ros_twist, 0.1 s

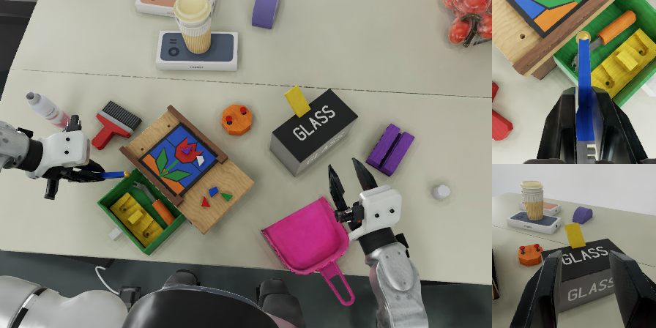R 288 -140 181, 89 46 -5, 46 -89 4, 33. L 237 263 107, 11 -59 -80, -97 -22 3, 9. Camera 70 -22 728, 34 6 -94, 16 -99 0

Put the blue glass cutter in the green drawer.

right_twist: {linear: {x: 0.000, y: 0.000, z: 0.000}, angular: {x: 0.00, y: 0.00, z: 0.00}}
right_gripper: {position: 0.034}
left_twist: {linear: {x: -0.023, y: -0.101, z: 0.030}, angular: {x: -0.02, y: -0.08, z: -1.05}}
left_gripper: {position: 0.000}
